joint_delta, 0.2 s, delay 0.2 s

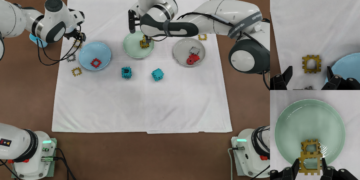R joints 28 54 19 -68 -20 119 -42, 576 -34 78, 2 -1 -100, 100 5 2, 50. L joints -14 25 -2 -125 20 160 -19, 584 377 63, 20 6 -98, -24 -97 -10, 75. Camera -86 26 1031, 34 1 -94, -1 -100 -2

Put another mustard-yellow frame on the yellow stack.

R491501511504503491485480 L503495496495498501504501
